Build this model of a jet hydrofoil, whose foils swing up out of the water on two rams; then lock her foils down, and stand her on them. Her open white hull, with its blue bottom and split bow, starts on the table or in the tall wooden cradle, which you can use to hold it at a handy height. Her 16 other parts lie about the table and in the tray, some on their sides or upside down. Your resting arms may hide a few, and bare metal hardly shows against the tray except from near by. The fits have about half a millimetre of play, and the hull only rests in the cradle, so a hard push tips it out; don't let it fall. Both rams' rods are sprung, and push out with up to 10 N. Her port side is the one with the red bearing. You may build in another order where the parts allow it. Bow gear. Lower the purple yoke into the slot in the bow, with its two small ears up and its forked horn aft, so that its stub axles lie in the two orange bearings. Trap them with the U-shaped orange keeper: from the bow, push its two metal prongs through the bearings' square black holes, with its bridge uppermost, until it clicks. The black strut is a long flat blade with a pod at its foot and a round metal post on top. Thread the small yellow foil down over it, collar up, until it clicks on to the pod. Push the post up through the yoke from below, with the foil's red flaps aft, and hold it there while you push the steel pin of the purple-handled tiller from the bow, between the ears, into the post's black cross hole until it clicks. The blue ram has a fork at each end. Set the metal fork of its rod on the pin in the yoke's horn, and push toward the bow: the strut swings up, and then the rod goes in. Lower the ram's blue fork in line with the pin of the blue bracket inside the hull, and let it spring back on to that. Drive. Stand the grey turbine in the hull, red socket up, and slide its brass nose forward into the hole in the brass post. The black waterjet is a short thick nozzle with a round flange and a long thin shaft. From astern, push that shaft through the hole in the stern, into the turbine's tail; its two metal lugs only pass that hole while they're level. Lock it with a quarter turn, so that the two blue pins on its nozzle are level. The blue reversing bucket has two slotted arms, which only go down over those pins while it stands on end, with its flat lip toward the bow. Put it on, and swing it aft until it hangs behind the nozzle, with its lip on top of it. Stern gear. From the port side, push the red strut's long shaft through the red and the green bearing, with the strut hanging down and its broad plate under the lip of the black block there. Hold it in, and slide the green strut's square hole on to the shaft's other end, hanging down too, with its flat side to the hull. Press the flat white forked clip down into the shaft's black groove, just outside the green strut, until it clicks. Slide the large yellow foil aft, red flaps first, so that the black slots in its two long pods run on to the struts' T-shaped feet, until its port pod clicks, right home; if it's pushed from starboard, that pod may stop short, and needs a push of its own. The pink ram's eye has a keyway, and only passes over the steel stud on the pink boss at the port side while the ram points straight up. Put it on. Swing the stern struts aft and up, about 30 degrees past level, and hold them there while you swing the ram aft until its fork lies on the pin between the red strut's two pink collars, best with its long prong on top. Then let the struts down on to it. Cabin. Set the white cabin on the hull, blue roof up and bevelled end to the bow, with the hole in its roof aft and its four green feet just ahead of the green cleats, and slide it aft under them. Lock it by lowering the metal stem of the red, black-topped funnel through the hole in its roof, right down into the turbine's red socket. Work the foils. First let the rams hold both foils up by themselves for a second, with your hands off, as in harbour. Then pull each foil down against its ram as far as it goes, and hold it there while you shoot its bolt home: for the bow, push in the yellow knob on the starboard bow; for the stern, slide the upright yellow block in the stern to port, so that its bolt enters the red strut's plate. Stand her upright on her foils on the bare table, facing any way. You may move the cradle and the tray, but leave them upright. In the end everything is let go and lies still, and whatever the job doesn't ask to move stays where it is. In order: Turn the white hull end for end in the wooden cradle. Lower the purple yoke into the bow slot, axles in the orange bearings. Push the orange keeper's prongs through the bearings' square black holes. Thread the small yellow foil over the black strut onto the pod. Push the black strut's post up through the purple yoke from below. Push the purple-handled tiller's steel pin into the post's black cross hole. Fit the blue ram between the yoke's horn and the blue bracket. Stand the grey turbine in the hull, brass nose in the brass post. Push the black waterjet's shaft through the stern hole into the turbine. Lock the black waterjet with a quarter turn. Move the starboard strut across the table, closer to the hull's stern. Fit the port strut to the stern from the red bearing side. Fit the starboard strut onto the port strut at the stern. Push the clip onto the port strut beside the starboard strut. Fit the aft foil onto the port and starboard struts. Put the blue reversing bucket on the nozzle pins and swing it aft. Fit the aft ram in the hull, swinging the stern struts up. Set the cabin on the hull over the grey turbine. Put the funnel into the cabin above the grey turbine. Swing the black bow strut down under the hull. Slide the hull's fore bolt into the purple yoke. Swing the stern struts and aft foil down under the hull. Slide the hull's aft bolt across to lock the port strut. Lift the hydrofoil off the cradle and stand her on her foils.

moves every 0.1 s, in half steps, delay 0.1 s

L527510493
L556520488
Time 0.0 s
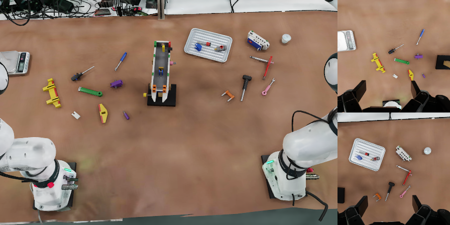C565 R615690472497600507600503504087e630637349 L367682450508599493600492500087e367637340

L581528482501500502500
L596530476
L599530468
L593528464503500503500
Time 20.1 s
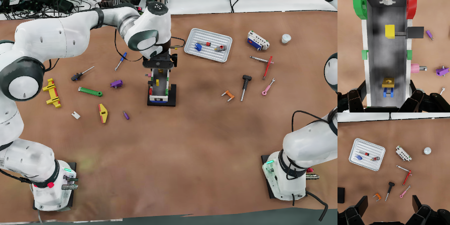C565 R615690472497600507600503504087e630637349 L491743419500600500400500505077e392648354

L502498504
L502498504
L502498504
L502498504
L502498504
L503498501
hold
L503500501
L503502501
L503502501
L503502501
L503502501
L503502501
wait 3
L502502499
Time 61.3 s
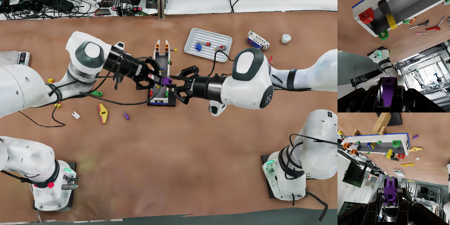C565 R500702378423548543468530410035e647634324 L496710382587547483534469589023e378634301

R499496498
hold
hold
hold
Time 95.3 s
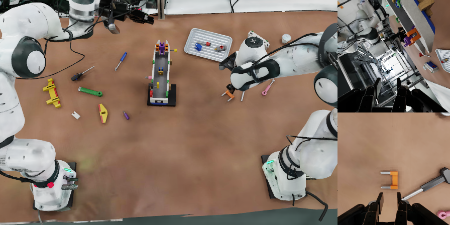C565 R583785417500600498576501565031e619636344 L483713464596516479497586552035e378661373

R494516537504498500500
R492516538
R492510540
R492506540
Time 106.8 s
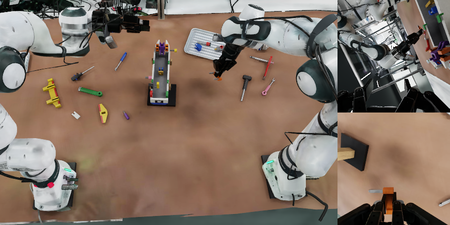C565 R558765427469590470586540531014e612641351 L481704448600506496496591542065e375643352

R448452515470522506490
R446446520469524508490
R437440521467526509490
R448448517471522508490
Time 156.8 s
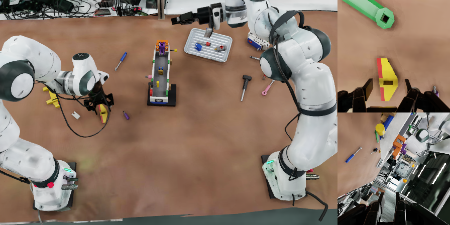C565 R503728478402513487496414448026e601668383 L416801393507596475596500528065e383642347

L502514495
L500508496
L501502497
hold
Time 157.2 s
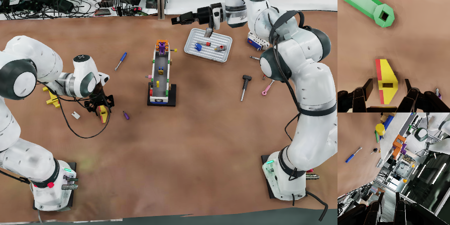C565 R503728478402513487496414448026e601668383 L416803392507596475596500528065e384643349

hold
L502498499500500500460
L502498499500500500460
L502498499500500500460
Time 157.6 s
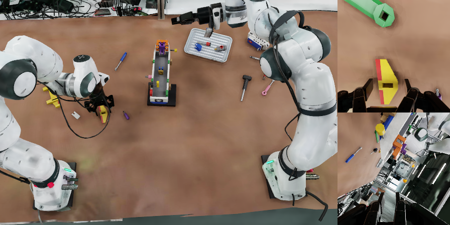C565 R503728478402513487496414448026e601668383 L416803392507596475596500528057e384643349

L500498500500500500460
L500498500500500500462
L500498500500500500462
L500498500500500500462
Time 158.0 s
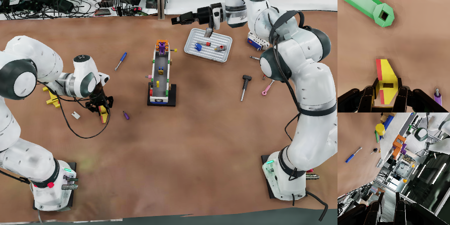C565 R503728478402513487496414448026e601668383 L416803392507596475596500528038e384643349

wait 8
R500490485512492497492 L500492500
R499478472524482496492 L500484500
R500468459536472494492 L500468500
R500456452543466493500 L499450498
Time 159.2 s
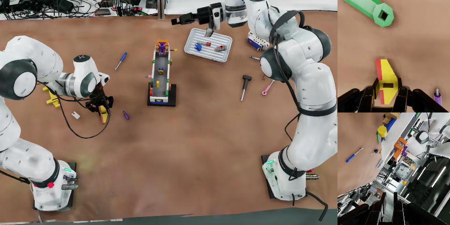C565 R503728476402515484497418443018e601667382 L416803392507597475596500528038e384642348

R502456456540468492500 L499424498497498499490
R502462462535472495500 L500402496496496500490
R503470464532474493500 L498388496496492502490
R504482472524480495500 L495408498496492502490
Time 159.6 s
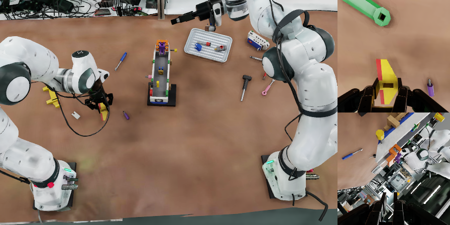C565 R502722470406521474504430429018e602665381 L417795392508596474596499528038e382639342

R503482471526478494500 L502410499490482502490
R505478465530474494500 L509414501481472501490
R504478468528476495500 L512426502479470502490
R505470465532472493500 L517422510477466501490
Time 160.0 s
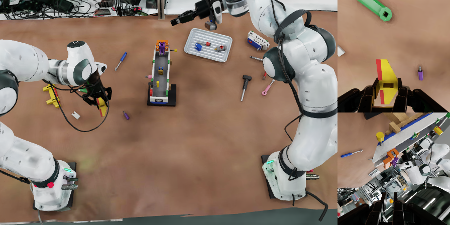C565 R502719466409527469509440421018e602664380 L419782392511595470594499534038e378636333

R506468461536470492500 L522416512473460502490
R506474467529476492500 L515434511477466503490
R505472465532474493500 L517428515477464501490
R506472461534472493500 L519422514473462502490
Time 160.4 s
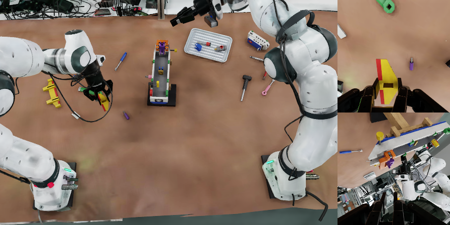C565 R502715462414535463517452414018e602662378 L424771393518591462588503548038e377635332

R506478467527476493500 L511436511477468503490
R507474465530474494500 L514428514475466502490
R508472462534470493500 L518420512473462502490
R509478468527476493500 L512434508477468503490
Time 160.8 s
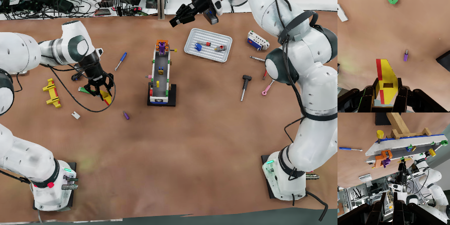C565 R502712457419542460526465410018e601659376 L428762394526586456580507560038e376635332

R508474467529474492500 L513428512476466504490
R509472464534472493500 L516420513471462503490
R509480470527476493500 L511434511476468504490
R510474466529474492500 L512428513474466504490
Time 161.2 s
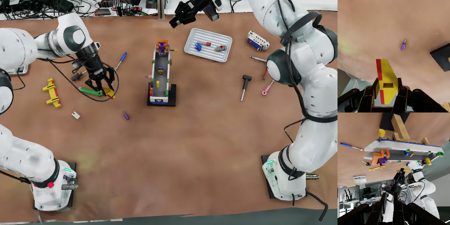C565 R502708453425550458536478409018e601657373 L433752394534580451570514570038e376635332

R511472463534472493500 L514422514471462503490
R511478469527476493500 L508436510476468504490
R511474468531474492500 L510428513474466504490
R512472465533472491500 L513420512471462503490
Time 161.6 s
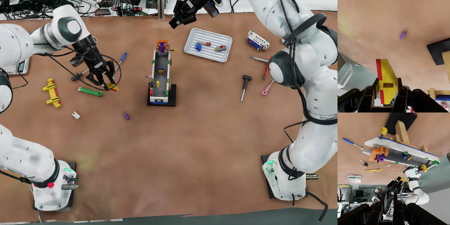C565 R502705448431558458546490412018e601655370 L437742396543574448559521578038e375635331

R510478472527476493500 L508434510476468504490
R509474468529476492500 L509428511474466504490
R511474468536474492500 L513422512470462506490
R510480477529478492500 L508436510474470506490
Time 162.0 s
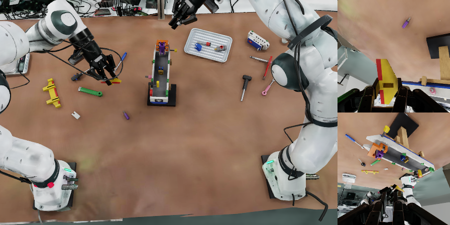C565 R502701443437566459556502417018e602652366 L442732397552567447546529584038e374635330

R508474473532476493500 L509430511474468504490
R508472471536474494500 L513422512469464504490
R509480479530480494500 L507438508474468504490
R507476474532478493500 L508432510472466505490
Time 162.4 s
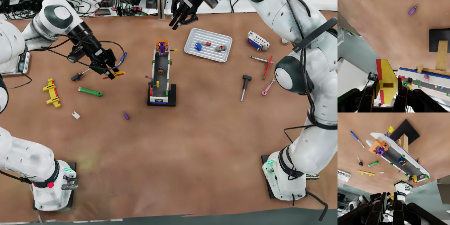C565 R503697439444574463566512426018e602649362 L446722399561560449534539586038e373634328

R509476470534476493500 L511424511469464504490
R512484476528480495500 L505438507474470504490
R509478470530478494500 L507432508472468505490
R512476467535476495500 L510424509469464504490
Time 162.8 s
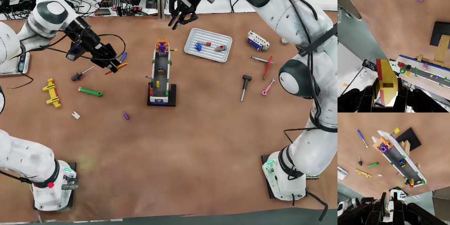C565 R502693435450581469574521436018e603646358 L450712400570554452521548585038e372634325

R513482473528480495500 L507440506474470504490
R511478468531478496500 L507434506471468503490
R514476464533474495500 L511428506467464503490
R512484471526480496500 L506446504471470503490
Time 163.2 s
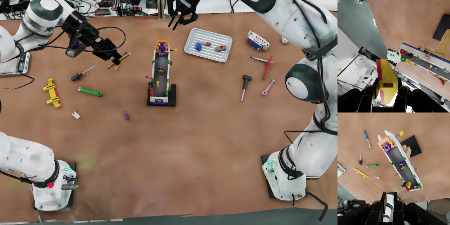C565 R502689432455586476581528448018e605643353 L454702402577548458510557582038e371633321

R510478466530478494500 L515458505471466503490
R511476463535474495500 L525468509469462504490
R507480458541470494500 L548494517465454504490
R502484452541468494500 L564518519463454504490
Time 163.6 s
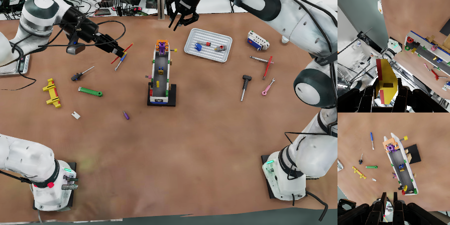C565 R503686428460590486587533463018e608640348 L459693404584541465499567574038e370633317

R505492459531476496500 L550528512470464506490
R497526471518484497500 L555538512470466506490
R492556486510492498500 L560538519467462505490
R495558498506496498500 L545530516474468504490
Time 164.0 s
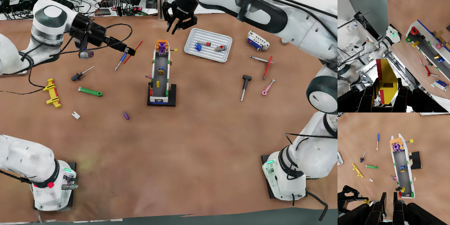C565 R501685422462592494591536478018e611638342 L469696406590535475487576563038e371633315

R499544503506496498500 L552534516471468503490
R503520503 L558534522468464502490
R503504503 L545530521474470504490
R503498503 L551534518472470505490
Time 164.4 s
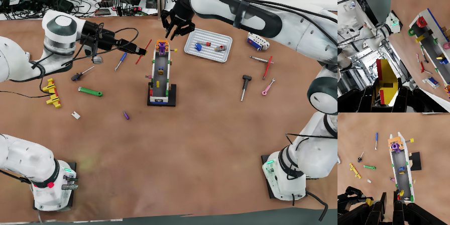C565 R500691421462593495591536479018e612638342 L478699409594532486479583551038e373633315

R505498502 L550532521473472502490
R505498502 L549532525473472502490
R505498502 L537530522477480503490
R505498502 L532528519479482502490
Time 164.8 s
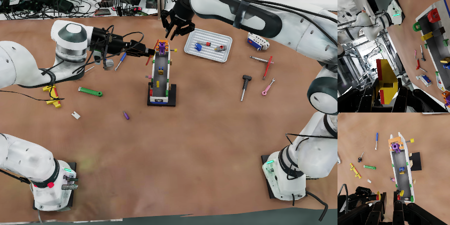C565 R500691421462593495591536479018e612638342 L486702410595531496473588540038e374633315

R505498502 L528524521481484501490
R504496500 L526522522482484503490
R504496498 L525520520484486502490
L525516520486486502490
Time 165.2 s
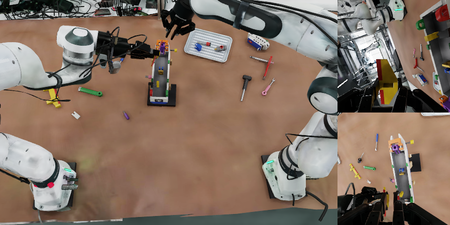C565 R500691422463593496591536480018e612638342 L490705411595530501471590533038e375633316

L525514520486488502490
L524514521486488502490
L524514521486488502490
L522512521488490503490
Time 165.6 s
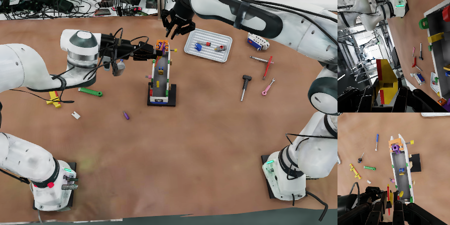C565 R500691422463593496591536481018e612638342 L492706412595530505470591528038e376633317

L516510519490494502490
L512506519492496501490
L509506518492496501490
L508504519493496503490
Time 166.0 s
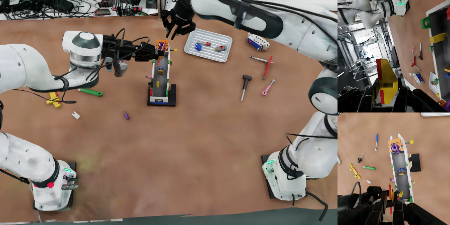C565 R500691421463593496591536481018e612637342 L493706412595530506470592526038e377633317

L508504519493496503490
L507504517493496503490
L509506516493498503490
L508506514493498503490
L508506514493498503490
L508506514493498503490
L508506514493498503490
L508506514493498503490
L506508515
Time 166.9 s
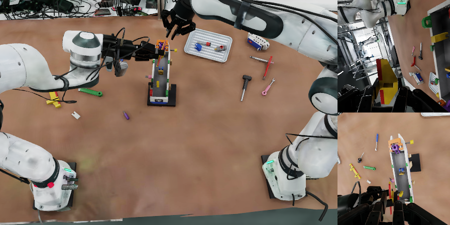C565 R500691421463593496591536481018e612637342 L494706413595530506469592524038e377633318

L505508511
L500508506
L499506503
L497504499
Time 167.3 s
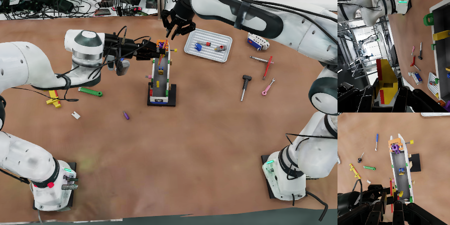C565 R500691421463593496591536481018e612637342 L495707414595530507469593522038e377633319

L497502499
L496502500
L496502500
L496504500
L496504500
L496504500
L495504498
L495504498
L496502500
L496502500
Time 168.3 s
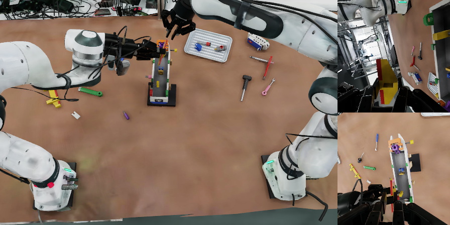C565 R500691421463593496591536481018e612637342 L495707414595530506469593522038e378633320

R494518500 L496502500
R488532503501500497500 L496502500
R488532503 L496502500
R486536502
R483534505
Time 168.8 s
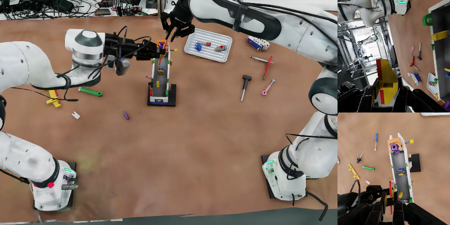C565 R500694421463593496592535481018e612637341 L495707414595531506468592522038e378633320

R483534507
R482532509
R482530509
R482526509
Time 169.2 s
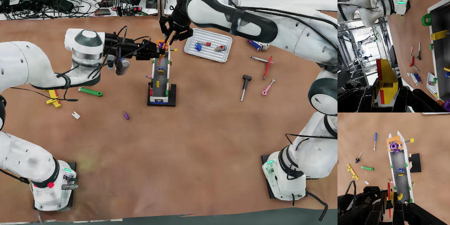C565 R498698420464593497592535481018e611638341 L494707415595532506468592522038e378633320

R486520508
R486518508
R486520508
R486518508
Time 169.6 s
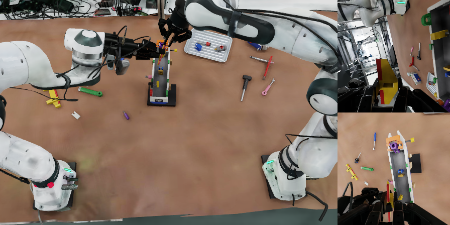C565 R498700420464593497592535481018e611638342 L494707415595532506468592522038e378633320

R486514508
R487510510
R489508509
R489506509
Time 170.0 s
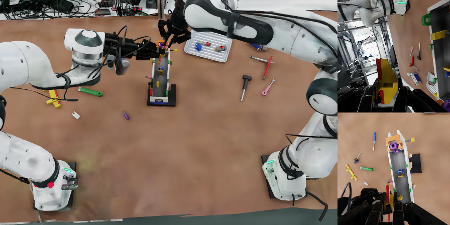C565 R497702420464593497592535481018e610638342 L494707415595532506468592522038e378633320

R489506509
R489506509
R489506509
R489506509
R489506509
R490504508
R491498506
R493496505
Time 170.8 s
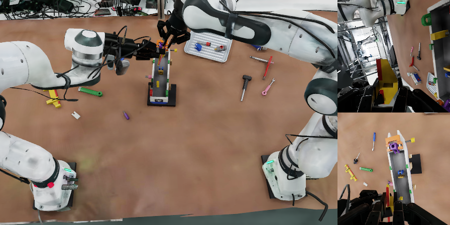C565 R497703421465593497592534481018e609638342 L494707415595532506468592522038e378633320

R495492504
R496492502
R496492502
R496494502
R498494501
R498494501
R498494501
R498494501
R498494501
R498496501
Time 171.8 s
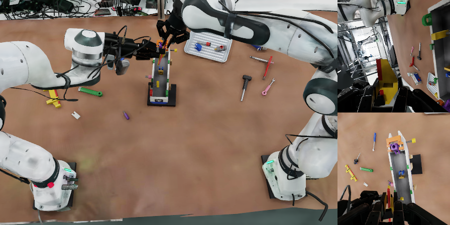C565 R496703421464593497592534481018e609639342 L494707414595531506468592522038e378633319

hold
hold
hold
R500500500497500499482
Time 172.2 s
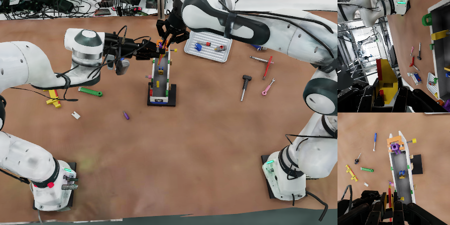C565 R496702421464593497592535481018e609639342 L494707414595531506468592522038e378633319

R500500500497500499482
R502500499497500499483
R504500498497500499495
R504498498497500499495
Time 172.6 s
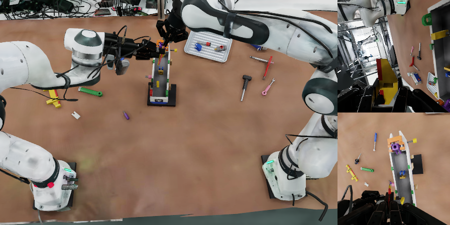C565 R495702422464593497592535481005e608639343 L494707415595531506468592522038e378633319

R504498498497500499495
R504498498
R504498498
R504498498
R504498498
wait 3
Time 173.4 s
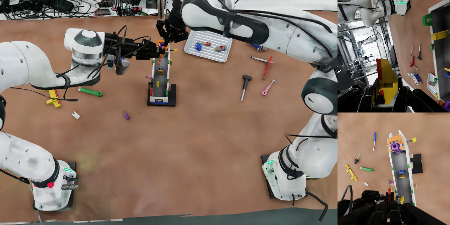C565 R496702421464593496592534481005e608639343 L494707414595531506468592522038e378633319

hold
hold
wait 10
L500502500502500499514
L500502500502500499512
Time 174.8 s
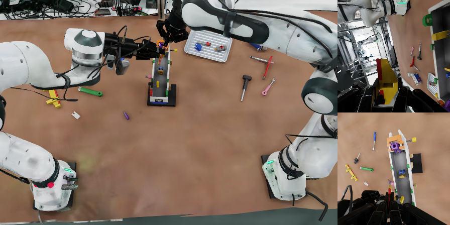C565 R496702421464593496592534481005e608639343 L495707414595531506468592522038e378633319

L500502500502500499512
L500502500502500499508
R498502494 L502496504
R494502491 L502492504
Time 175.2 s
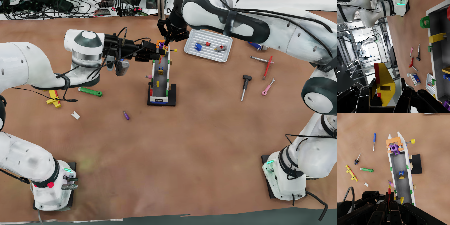C565 R497702423464593496592534480005e608639343 L494708414595532506468592521050e378633319

R494502491 L502492504
R494502491 L502492504
R495502493 L502492504
R495502493 L502492506
R495502493 L502492506
R498502494 L504494505
R498502494 L503494503
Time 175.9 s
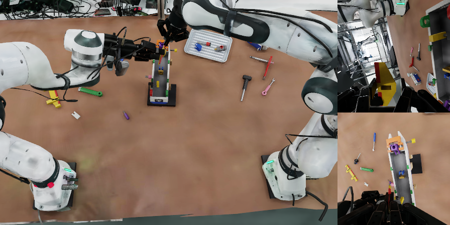C565 R496702422464593496592534480005e608639343 L494708414595532506468592522050e377633319

R498502494 L480486504
R498502496 L462480502
R498502496 L450476499
R498502496 L458480493
L461484490
L469486487
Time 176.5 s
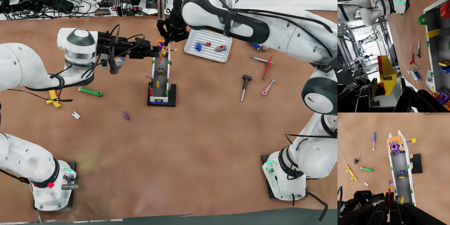C565 R496702422464593496592534481005e608639343 L488705415595531508468592524050e375633316

L472488490494502500500
L475490491494502500500
L477490492494502500500
L478490494494502500500
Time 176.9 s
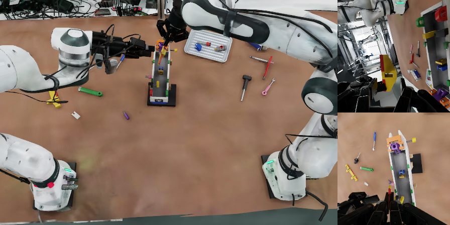C565 R496702422464593496592534481005e608639343 L484704414595531508468592524050e374633313

L480490493494502500500
L480488493494502500500
L484490493494502500500
L491492493494502500500
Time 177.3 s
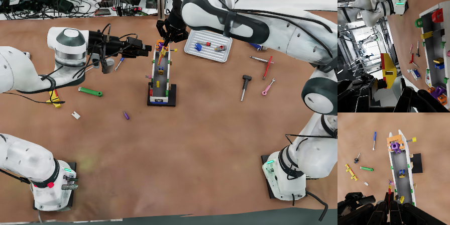C565 R496702421464593496592534481005e608639343 L481703414595531508468592524050e373633311

L495496493492502501500
L498496494492504501500
L498496494494504500500
L498496496494502500500
